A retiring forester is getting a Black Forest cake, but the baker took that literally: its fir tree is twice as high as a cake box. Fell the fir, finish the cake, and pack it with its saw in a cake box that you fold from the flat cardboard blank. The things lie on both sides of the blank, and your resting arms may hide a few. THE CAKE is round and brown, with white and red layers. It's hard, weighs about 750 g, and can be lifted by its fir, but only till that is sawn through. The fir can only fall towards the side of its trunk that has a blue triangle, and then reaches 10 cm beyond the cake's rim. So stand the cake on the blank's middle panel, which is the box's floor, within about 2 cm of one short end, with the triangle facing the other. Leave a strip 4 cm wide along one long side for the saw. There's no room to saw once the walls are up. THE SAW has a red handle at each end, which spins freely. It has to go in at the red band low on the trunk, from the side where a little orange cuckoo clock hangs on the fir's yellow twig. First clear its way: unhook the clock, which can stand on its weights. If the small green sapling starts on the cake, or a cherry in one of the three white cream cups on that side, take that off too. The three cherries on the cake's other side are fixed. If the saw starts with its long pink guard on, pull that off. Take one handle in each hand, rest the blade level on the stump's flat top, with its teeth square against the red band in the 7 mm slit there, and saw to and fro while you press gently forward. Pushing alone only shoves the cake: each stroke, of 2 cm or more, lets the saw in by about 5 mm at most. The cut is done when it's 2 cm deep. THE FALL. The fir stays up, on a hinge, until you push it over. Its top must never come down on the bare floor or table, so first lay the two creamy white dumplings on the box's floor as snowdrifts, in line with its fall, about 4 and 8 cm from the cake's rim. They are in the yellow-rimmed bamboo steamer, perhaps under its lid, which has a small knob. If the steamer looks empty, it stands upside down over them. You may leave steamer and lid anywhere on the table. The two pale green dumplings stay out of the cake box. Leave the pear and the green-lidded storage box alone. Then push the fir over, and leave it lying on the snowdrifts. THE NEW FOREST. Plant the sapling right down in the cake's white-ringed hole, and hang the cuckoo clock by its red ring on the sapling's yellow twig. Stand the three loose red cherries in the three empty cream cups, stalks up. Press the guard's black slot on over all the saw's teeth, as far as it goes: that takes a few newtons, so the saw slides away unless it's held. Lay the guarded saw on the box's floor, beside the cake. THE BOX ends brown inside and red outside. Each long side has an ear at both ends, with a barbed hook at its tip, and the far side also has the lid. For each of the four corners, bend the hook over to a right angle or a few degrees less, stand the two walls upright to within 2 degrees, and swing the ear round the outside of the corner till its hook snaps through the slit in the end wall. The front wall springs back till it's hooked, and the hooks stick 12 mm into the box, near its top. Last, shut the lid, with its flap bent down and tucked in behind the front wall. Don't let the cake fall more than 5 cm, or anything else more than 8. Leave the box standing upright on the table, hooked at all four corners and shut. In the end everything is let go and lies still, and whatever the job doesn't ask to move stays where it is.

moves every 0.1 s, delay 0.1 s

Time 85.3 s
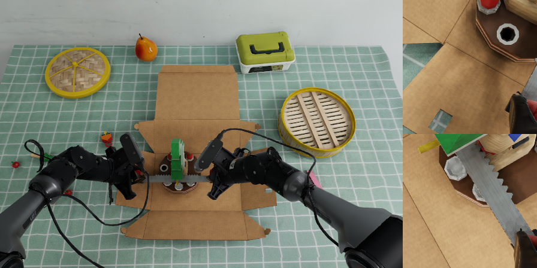C562 R511697325459588524553502585018 L464697325544587522547498412017

R515500502 L515499505
R504500502 L504499506
R495499502503499500490 L495499507
R487499503503499500490 L487498507
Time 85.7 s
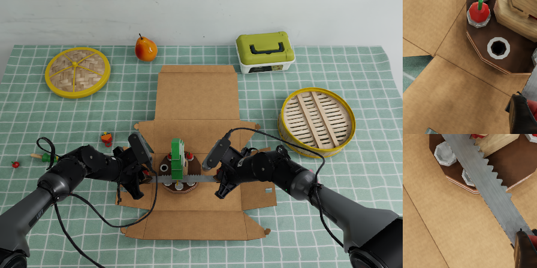C562 R515698325459588523553503585017 L467697325544587521547497412017

R482498505 L481498508
R482498507 L482499506
R486499506 L485500504
R496500506 L496500502
